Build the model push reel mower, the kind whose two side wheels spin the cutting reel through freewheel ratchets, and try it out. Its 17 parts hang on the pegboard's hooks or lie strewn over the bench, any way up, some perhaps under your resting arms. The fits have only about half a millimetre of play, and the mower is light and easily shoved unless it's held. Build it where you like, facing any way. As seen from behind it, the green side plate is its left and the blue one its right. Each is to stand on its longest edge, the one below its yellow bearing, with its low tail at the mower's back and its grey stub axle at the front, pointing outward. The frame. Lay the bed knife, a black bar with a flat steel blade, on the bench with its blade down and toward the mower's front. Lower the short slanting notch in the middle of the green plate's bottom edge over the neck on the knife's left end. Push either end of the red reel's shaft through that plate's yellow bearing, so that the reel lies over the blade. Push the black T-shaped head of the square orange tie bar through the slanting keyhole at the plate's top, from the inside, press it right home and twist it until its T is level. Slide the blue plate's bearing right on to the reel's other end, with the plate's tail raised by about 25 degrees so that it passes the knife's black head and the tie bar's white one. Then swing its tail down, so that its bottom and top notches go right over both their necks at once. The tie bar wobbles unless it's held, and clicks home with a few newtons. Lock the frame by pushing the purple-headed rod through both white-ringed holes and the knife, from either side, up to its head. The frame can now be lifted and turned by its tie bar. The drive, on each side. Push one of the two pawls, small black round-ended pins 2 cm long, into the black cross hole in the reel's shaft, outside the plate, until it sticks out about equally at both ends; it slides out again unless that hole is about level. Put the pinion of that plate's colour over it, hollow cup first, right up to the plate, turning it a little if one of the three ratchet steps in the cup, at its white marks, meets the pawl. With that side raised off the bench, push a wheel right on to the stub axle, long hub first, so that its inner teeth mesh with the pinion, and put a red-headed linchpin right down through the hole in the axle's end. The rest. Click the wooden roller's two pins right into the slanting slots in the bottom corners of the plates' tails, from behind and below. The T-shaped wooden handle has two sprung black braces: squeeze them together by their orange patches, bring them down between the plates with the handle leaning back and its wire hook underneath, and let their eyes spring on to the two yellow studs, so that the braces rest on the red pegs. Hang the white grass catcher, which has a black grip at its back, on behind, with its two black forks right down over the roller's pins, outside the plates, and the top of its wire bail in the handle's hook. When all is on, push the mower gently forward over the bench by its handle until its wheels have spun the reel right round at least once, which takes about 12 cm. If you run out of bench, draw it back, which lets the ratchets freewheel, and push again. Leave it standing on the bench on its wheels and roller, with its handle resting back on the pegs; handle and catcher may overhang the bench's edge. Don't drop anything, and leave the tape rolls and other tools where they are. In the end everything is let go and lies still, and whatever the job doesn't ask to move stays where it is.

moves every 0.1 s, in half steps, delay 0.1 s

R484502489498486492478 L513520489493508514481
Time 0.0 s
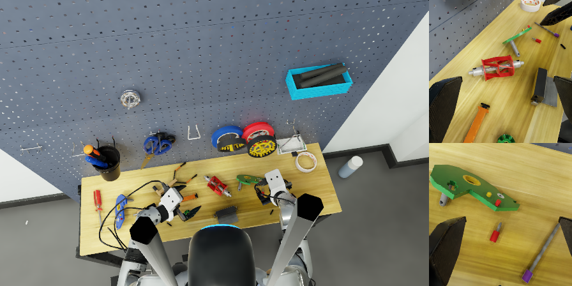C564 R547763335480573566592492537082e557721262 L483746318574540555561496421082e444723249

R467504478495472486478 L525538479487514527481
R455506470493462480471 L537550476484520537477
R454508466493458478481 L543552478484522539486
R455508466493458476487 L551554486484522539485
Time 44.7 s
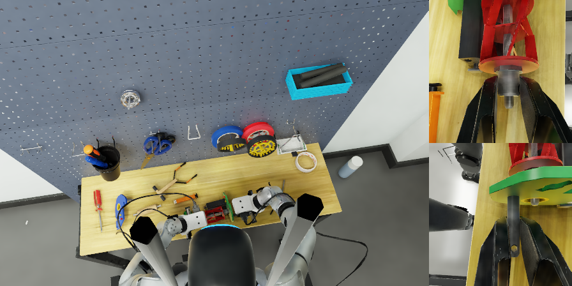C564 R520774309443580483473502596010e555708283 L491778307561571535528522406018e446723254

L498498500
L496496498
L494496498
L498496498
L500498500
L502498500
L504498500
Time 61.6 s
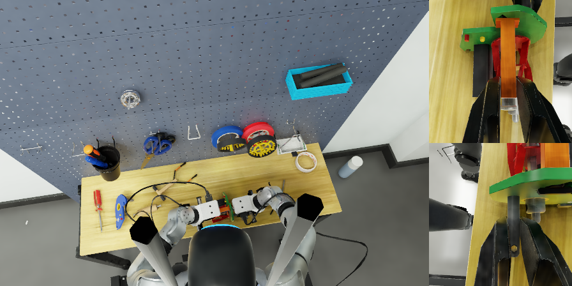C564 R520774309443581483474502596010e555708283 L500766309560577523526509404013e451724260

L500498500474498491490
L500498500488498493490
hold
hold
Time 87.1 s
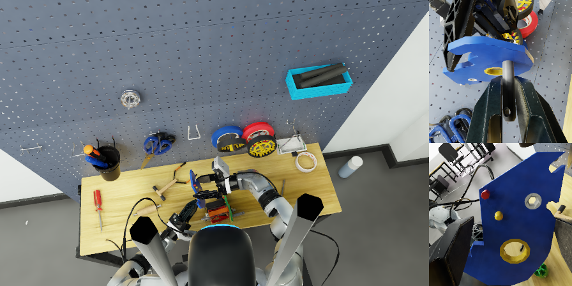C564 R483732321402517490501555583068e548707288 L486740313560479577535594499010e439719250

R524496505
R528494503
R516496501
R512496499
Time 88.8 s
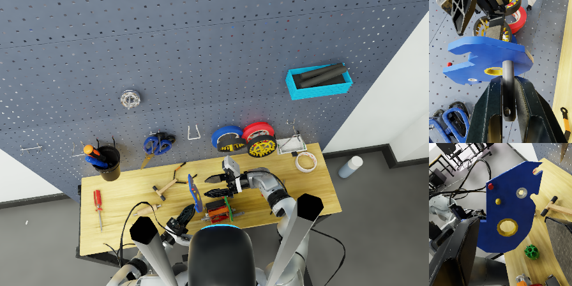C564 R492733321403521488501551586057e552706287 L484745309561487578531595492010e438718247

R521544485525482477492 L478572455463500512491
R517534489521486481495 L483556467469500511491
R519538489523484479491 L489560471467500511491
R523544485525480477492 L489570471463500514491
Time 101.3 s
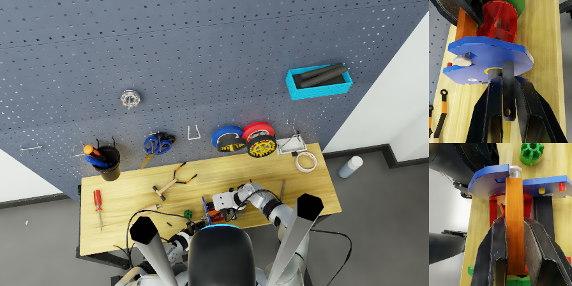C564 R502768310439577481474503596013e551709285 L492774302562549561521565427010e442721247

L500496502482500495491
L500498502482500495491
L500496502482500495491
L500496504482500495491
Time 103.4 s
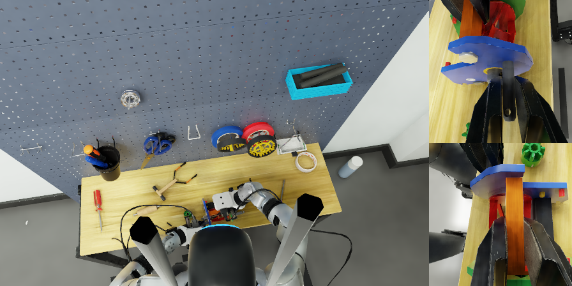C564 R502768310439576479471503596013e550709285 L492773302566557549524545414010e440720249

L500500504500498500514
L500500502500498500513
L500500502500498502510
hold
hold
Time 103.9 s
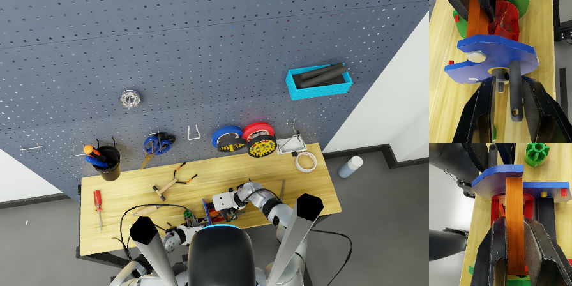C564 R502768309439576478470504595013e550709285 L492773303565558550525545414022e441720249

hold
hold
L492492490
L483484481
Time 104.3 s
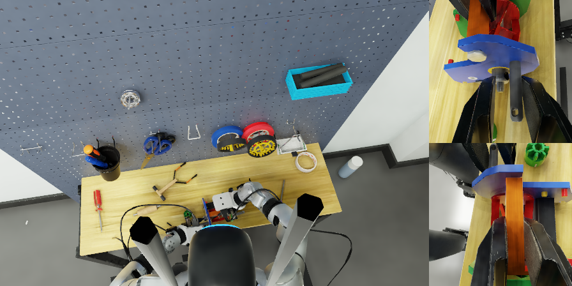C564 R502768309439576478470503595013e550709285 L492773302565558550525545415022e440720249

L473478477
L469478479
L481484485
L492492492
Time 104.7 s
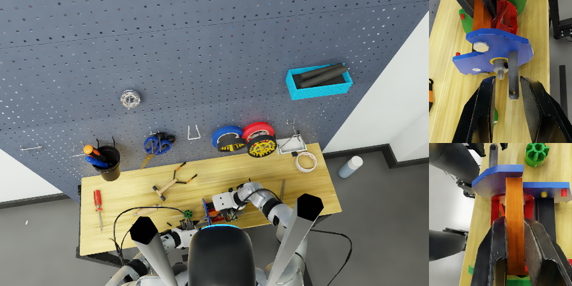C564 R502768309439576478470503595013e550709285 L488769300565557550525546415022e437717246

L498500494
L496506494
L494506494
L494506494
L494506494
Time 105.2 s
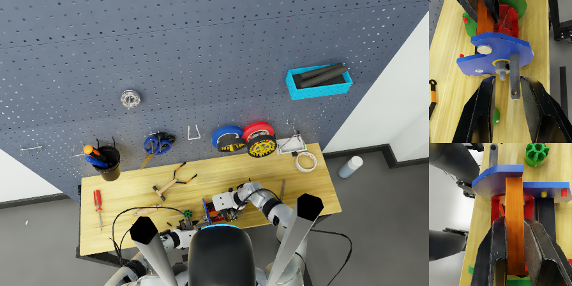C564 R502768309439576478470503595013e550709285 L488768299565557550525546415022e436716245

L496504498
hold
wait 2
R504500500500516500490 L488500507488490497513
R506500500500532500490 L477498515478478495513
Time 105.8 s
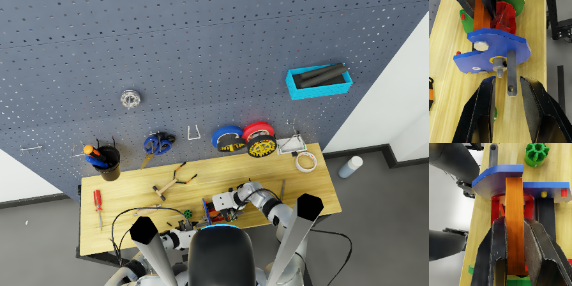C564 R502768309439576479471503596013e551709285 L487768299565558549526544414024e436716245

R508500500500542498490 L469498521470468495516
R508500500500544498490 L471500523468468493510
R508498500500544498490 L469506523466468492511
R506498502500544500490 L469512525466468492507
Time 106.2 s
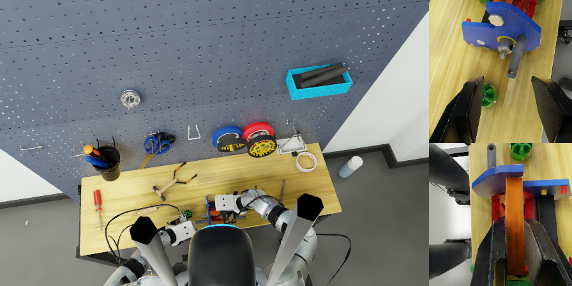C564 R503768309436576494494503600013e557710281 L482769302558565549541528413044e435716245

R510500502498542498490 L475514523470468493505
R510498504500538498490 L475518521474472495500
R510498502500530498490 L475518517478476497500
R508498502500524498490 L481516515484482497500
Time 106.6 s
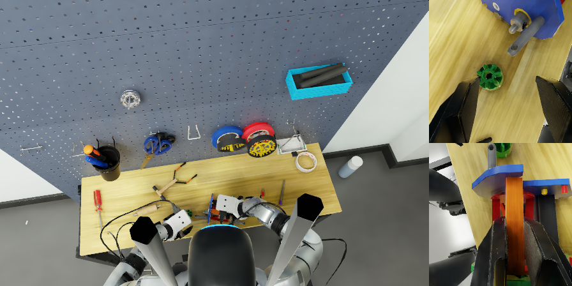C564 R504768309436577509518504598013e561711276 L477772305552572547557512419050e437717247

R508500502500518498490 L487512511486486497500
R506500500500516498490 L489512512488488497500
R508500500500514500490 L491510512490488498500
R508500500500514500490 L489510512490488498500
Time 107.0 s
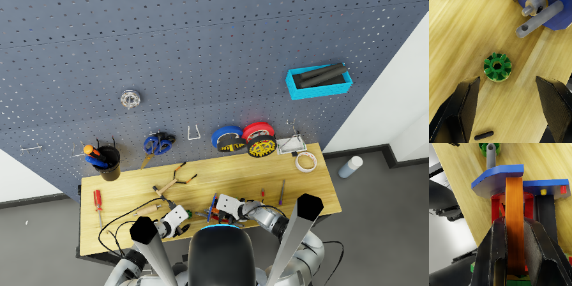C564 R505768310438577516529504596013e561712274 L474775306549575544564504423050e438718249

R508500500500514498490 L491510512492490498500
R506500500502510498490 L494504510494494498500
L500500508
L502498506
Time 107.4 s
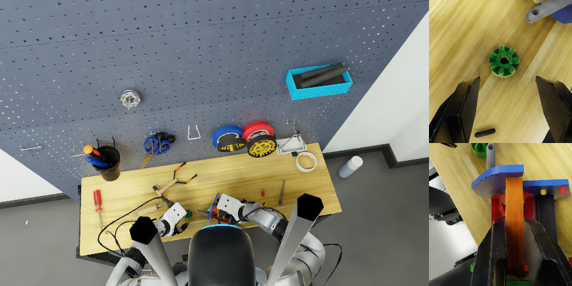C564 R505768310439577520536504593013e562713273 L473776307548577543568499426050e439719250

L500498508
L502496506
L502496506
L502496506
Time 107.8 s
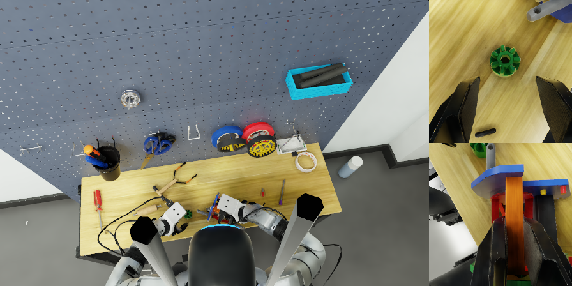C564 R506768310440577521537503593013e562713272 L473777307547577543568499427050e439719251

L502498504
hold
hold
hold
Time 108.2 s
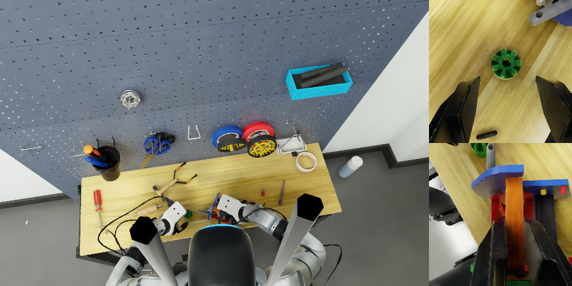C564 R506768310440577521537503593013e562713272 L473776308548577543568499427050e439719251

hold
R500500500500500500515 L508512508
R500500500500500500515 L515522515
R500500500500500500511 L512520511
R508492496 L508520504
R512484495 L506518504
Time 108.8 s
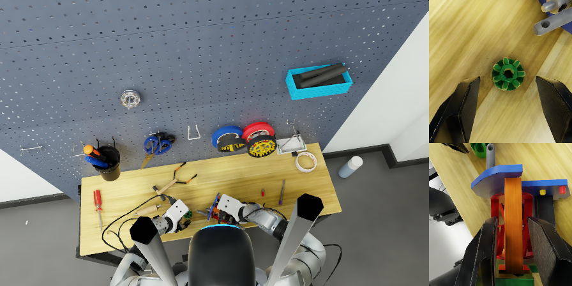C564 R506767310440577521536503593026e563713272 L475778310548576544569498427050e441720253

R516482493 L512518507
R506488492 L506514504
R504490494 L502510500
R506490494 L500506498
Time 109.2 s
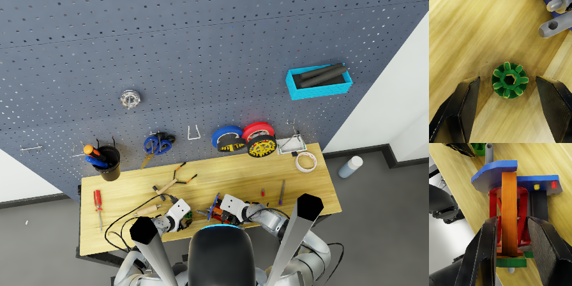C564 R508765309440577522536502593026e565711271 L476781311548576543569498427050e443721255

R510488492 L504504498
R508488492 L504504500
R506488492 L504504500
R504492496 L502502500502502502471
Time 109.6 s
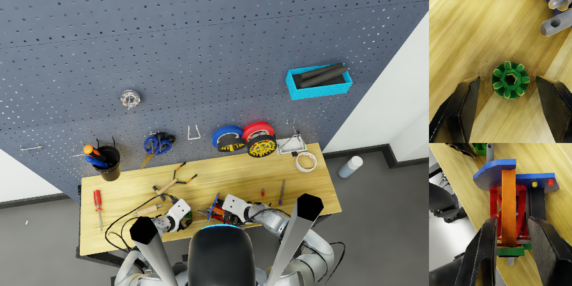C564 R510763309440577522536502593026e567710271 L476781312548577543568499427050e444722255

R504496496 L504502498502502502471
L502500498502502502483
L502500498500500500491
L502500498500500500491
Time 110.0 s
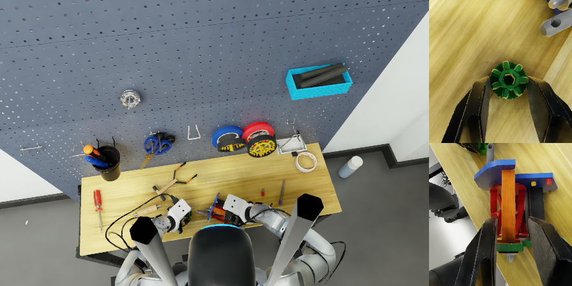C564 R510762308440577522536502593026e567709270 L476782312548576543568500427031e444722255

L500502498500500500491
hold
hold
hold
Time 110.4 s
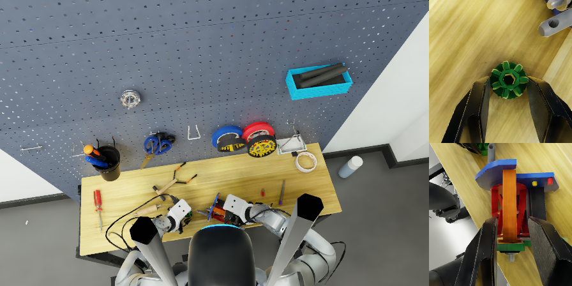C564 R510762308440577521537503593026e567709270 L477782311548576543568500427031e444722255

hold
R511490519500514500500 L510494492
R522480535500530500500 L521486485
R532470547502542500500 L535486476
R534468550502544500500 L541490472
R538468548502544500500 L543496470
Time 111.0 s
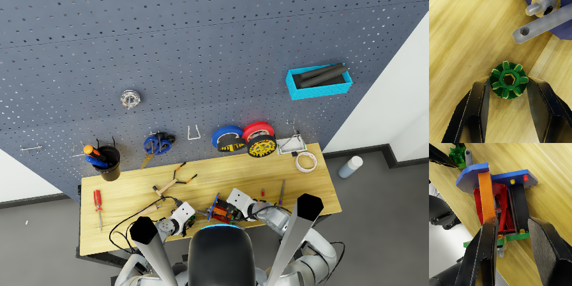C564 R514759313444577531552503585026e568709269 L480780308548576543568499427031e444722252

R540472540502544500500 L547498468
R543478526502544502500 L535504478
R547480516504544502500 L525512483
R556486503504544502500 L512510493500502502514
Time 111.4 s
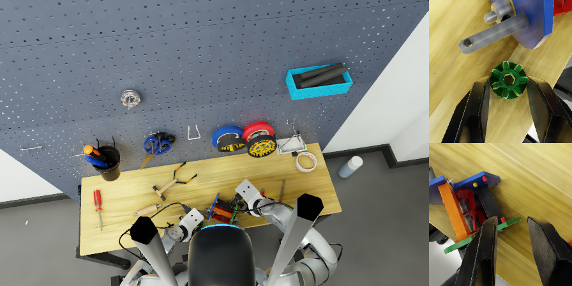C564 R523755319457577546575502566026e569710265 L488781303548576544568500427031e446724249

R558488495504542502500 L506508494500500502514
R565494481504542502500 L500502496500500500510
R571496477506542500500
R547494486506528500500
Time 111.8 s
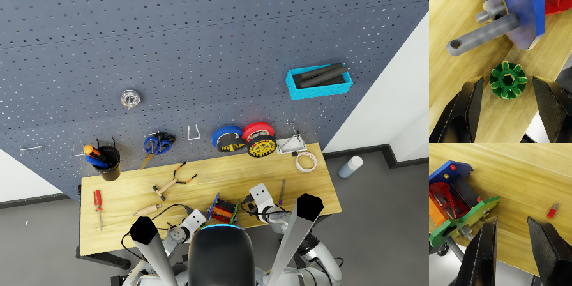C564 R533756316469578554588502547026e571712258 L489781303547576544568500427043e447724249

R544498494508528500500
R552510490506534500500
R563526487504542500500
R560530497508544500500
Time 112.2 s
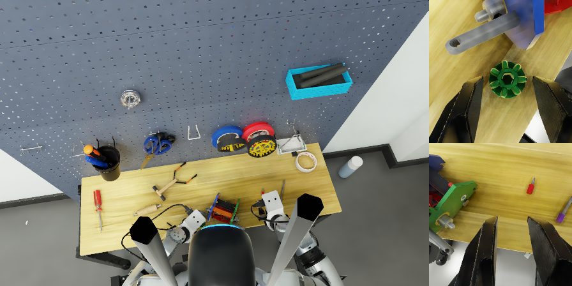C564 R542757312480577560596502529026e571712249 L488781303547576544568500427043e447724249

R562542509506544498505
R559552513504544498505
R551556518502542498500
R543552518502536496500
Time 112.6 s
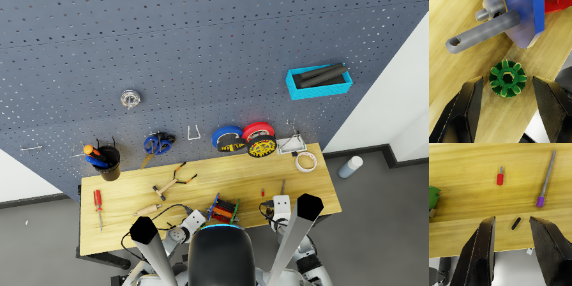C564 R552766314498575566600503500031e567717245 L488781303547576544568500427043e447724249

R535546516502528496500
R524532507500516496500
R518526505500514496500
R512524507500512498500
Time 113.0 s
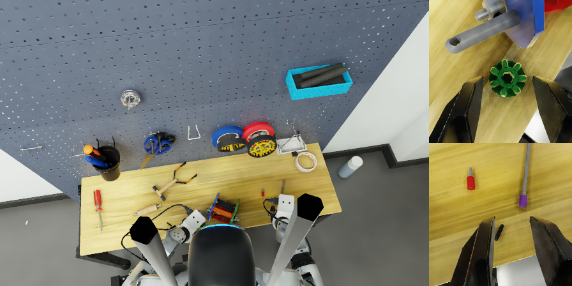C564 R557772316507575566599502487031e563720246 L488781303547576544568500427043e447724249

R512524507500512498500
R512522505500510498500
R510518504500508498500
R508516504502508498500
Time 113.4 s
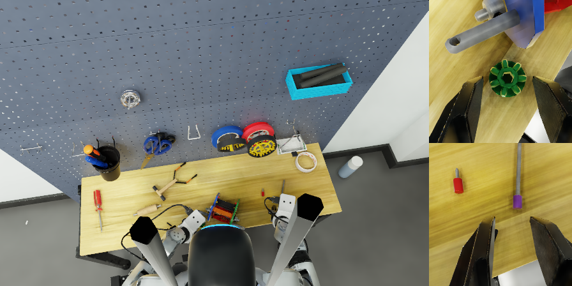C564 R559776318513575565598502479031e560722248 L488781303547576544568500427043e447724249

R508514504502508498500
R508516504500508498500
R504510504
R500506500
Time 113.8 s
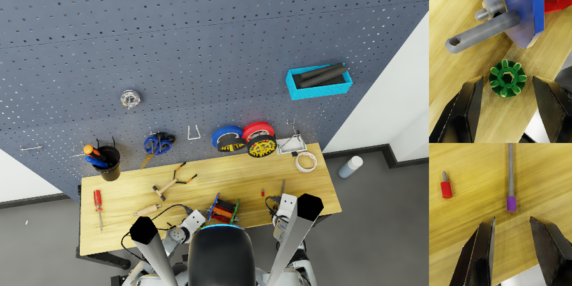C564 R561778318516575564597502474031e559722249 L488781303547576544568500427043e447724249

hold
R496502500
R496502500
R496502500
R496502500
R496502500
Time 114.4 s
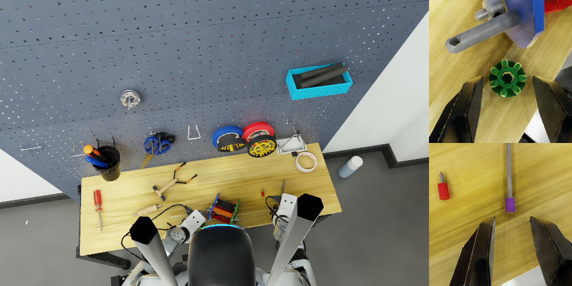C564 R561778319517575564596501474031e559723250 L488781303547576544568500427043e447724249

hold
hold
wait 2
R504510510 L492476490500504502500
R507522520 L483454481500506502500
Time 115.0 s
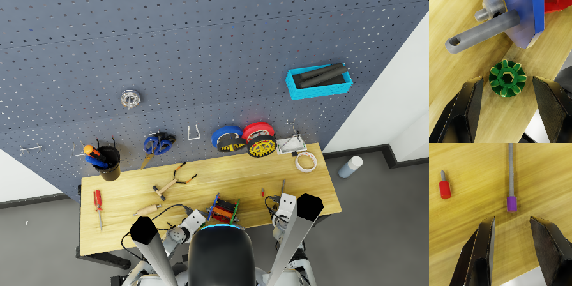C564 R561778319516575564597501474031e558723250 L488781302547576544568500426043e446724249

R511530523 L498432490500520504500
R513530519 L524424503498532502500
R510522508 L534428510498540506494
R506514502 L536434504496542506494
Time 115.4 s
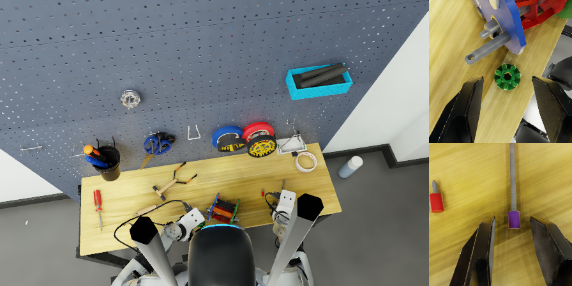C564 R562782323517574565596501474031e557723255 L488770302550578538557503418042e441720251

R502508500500500500470 L532446501496542508494
R500508496498500500470 L530452503496542508500
R498508494498500500484 L530464503496542508500
R498508492496500500492 L526472505496542510500
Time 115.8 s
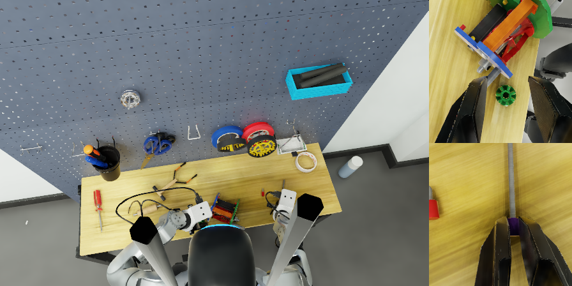C564 R563783324517573566596501473010e556723257 L494759304556580524533505406036e440716262

R498508492496500500492 L524486507498542510500
R498508492496500500492 L523492513500540510500
R498506492 L523502515500540510500
R498506494 L527504515500542510500
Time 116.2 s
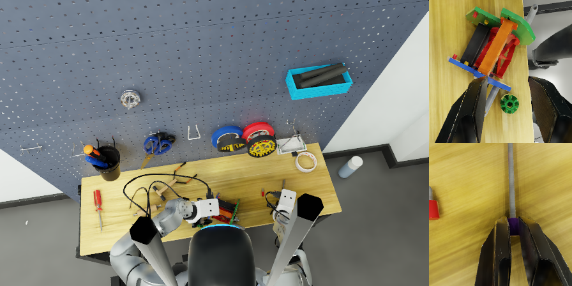C564 R563783324517573566596501473010e556723257 L499756305556583507507504400036e442712272

R498506494 L523514517502540510500
R498506494 L517518517502534508500
R498504496 L513518517502528506500
R498504496 L509512518504520506500
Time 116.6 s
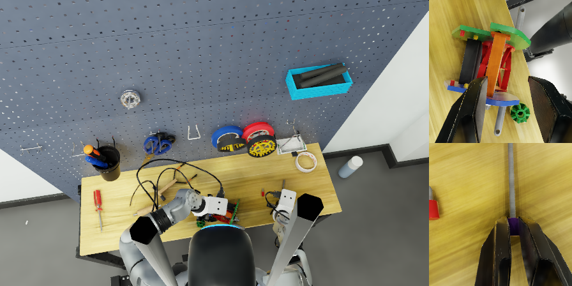C564 R563783324517573566596501473010e556723257 L503759306552585494483503401036e448710279

R500504496 L511508517504518504500
R500504496 L509508516504516504500
R498504496 L509508516504516504500
R500504496 L509506516504516504500
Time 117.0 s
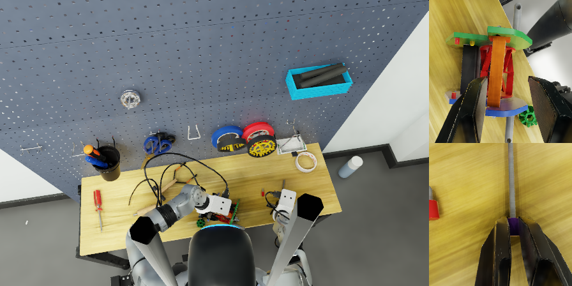C564 R563783324517573566596501473010e556723257 L506762307549586487471502404036e452710282

R500504496 L507502516504510502500
R500504496 L501498516
R500504496 L501494514
R500504496 L503492512
